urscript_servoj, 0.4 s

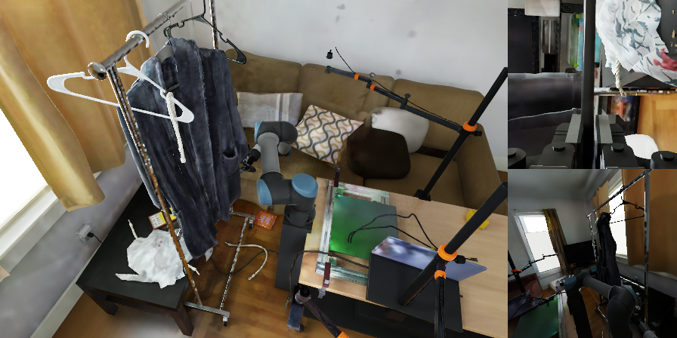R joints -253 -1 59 -253 53 96, 313 395 656, -92 34 -20, 20 -3 -98, 7. Camera -862 -11 1932, 67 19 -72, 27 -96 0
servoj([-4.4083, -0.0133, 1.0236, -4.4087, 0.9237, 1.6837])
rq_move(235)

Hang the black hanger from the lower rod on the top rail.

servoj([-4.4002, -0.0944, 1.0928, -4.4101, 0.9220, 1.7169])
rq_move(255)
